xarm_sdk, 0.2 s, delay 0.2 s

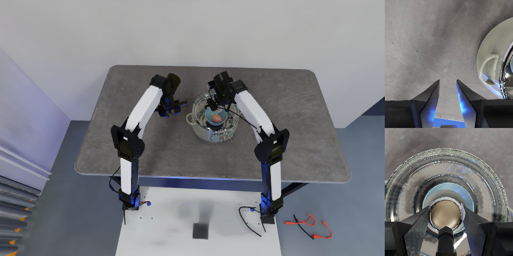R 442 -64 187, 35 20 -91, 49 -87 0, 45. L 375 150 181, 9 -5 -99, 30 -95 8, 25. Camera -164 21 987, 51 3 -86, 5 -100 -1
right.set_servo_cartesian([441.6, -63.6, 186.8, 179.8, -23.9, 29.5])
right.set_gripper_position(432)
left.set_servo_cartesian([374.8, 149.7, 181.1, 175.6, -3.9, 17.7])
left.set_gripper_position(240)

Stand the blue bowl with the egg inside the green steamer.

right.set_servo_cartesian([441.5, -63.5, 182.9, 179.6, -24.5, 29.6])
right.set_gripper_position(0)
left.set_servo_cartesian([370.6, 152.3, 180.7, 176.3, -3.1, 17.3])
left.set_gripper_position(249)
